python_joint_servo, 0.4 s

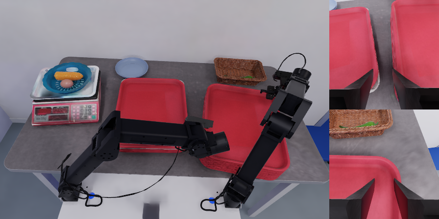R joints -36 110 90 -32 -17 -20, 443 -548 141, 62 -10 -78, -15 -99 0, 35. L joints -83 128 112 -56 -49 -62, 205 -164 144, 76 -9 -64, -15 -99 -4, 34. Camera -273 -23 840, 65 -1 -76, 3 -100 4
right.servo_j([-0.621, 1.925, 1.576, -0.564, -0.305, -0.348])
right.gripper.move(0.035)
left.servo_j([-1.442, 2.227, 1.955, -0.972, -0.850, -1.089])
left.gripper.move(0.034)

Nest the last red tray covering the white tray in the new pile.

right.servo_j([-0.346, 1.842, 1.448, -0.466, -0.162, -0.159])
left.servo_j([-1.364, 1.872, 1.411, -0.734, -0.806, -1.054])
left.gripper.move(0.035)
